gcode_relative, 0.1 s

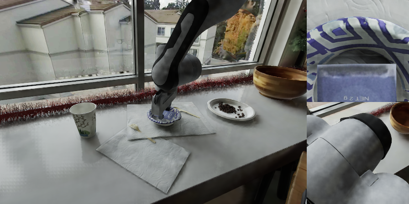R 554 -38 46, -3 1 -100, 34 -94 -2, 64. Camera 169 423 405, 62 -63 -46, -70 -71 2

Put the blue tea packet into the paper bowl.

G91 G1 X0.1 Y0.1 Z-2.6 A0.0 B0.0 C0.0 S60.2
